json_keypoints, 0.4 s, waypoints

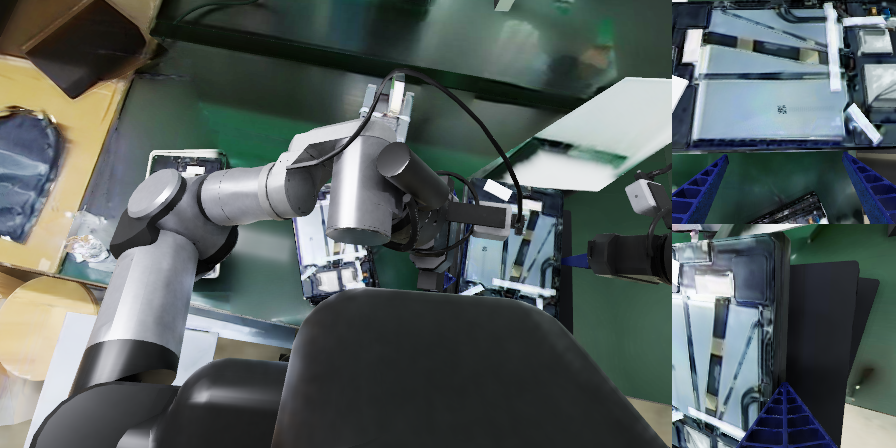R 248 -327 292, 18 35 -92, -3 -93 -36, 0. L 260 -155 290, -6 -62 -78, -99 10 0, 103. Camera 134 27 895, 24 2 -97, 7 -100 0
{"right": {"points": [225.7, -368.9, 402.6, 248.0, -317.7, 295.9, 247.4, -336.3, 288.7]}, "left": {"points": [267.6, -79.9, 383.4, 198.8, -148.4, 289.9, 321.3, -161.2, 290.2]}}

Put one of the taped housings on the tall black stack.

{"right": {"points": [216.6, -380.0, 394.2, 238.4, -325.7, 289.0, 237.7, -344.1, 281.2]}, "left": {"points": [259.4, -107.7, 381.3, 190.5, -179.4, 290.1, 313.2, -191.8, 290.6]}}
